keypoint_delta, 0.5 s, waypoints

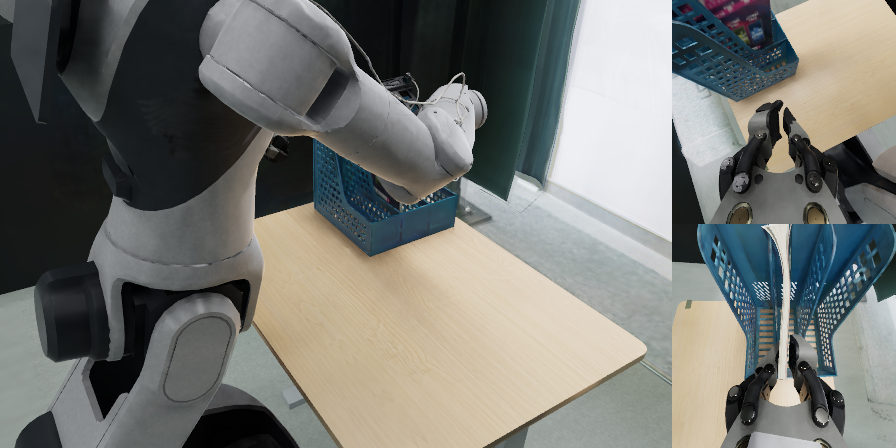R 131 527 1203, -36 55 75, 88 -6 47, 7. L -115 522 1126, 76 64 7, 9 0 -100, 0. Camera 762, 0 52 85, 100 0 0

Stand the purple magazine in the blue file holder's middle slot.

R502502499507501502495502496 L500500500500500500500500500
